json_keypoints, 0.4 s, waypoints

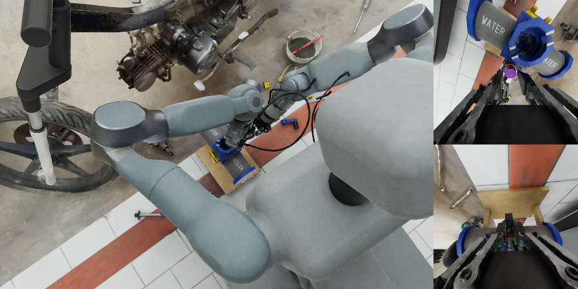R 288 -45 117, -5 65 -76, -100 -5 3, 16. L 287 -15 223, -2 -2 -100, 84 55 -3, 30. Camera 48 229 1376, 21 -13 -97, -53 -84 0
{"right": {"points": [294.9, -123.6, 207.7, 306.3, -44.3, 116.6, 270.4, -46.2, 117.5]}, "left": {"points": [289.7, -12.7, 343.2, 307.8, -1.4, 222.6, 266.1, -28.7, 224.0]}}

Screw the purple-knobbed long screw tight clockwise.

{"right": {"points": [295.0, -123.7, 207.6, 304.1, -44.4, 116.6, 272.6, -46.1, 117.5]}, "left": {"points": [290.6, -11.8, 343.3, 310.4, 0.9, 222.8, 266.7, -27.8, 223.9]}}
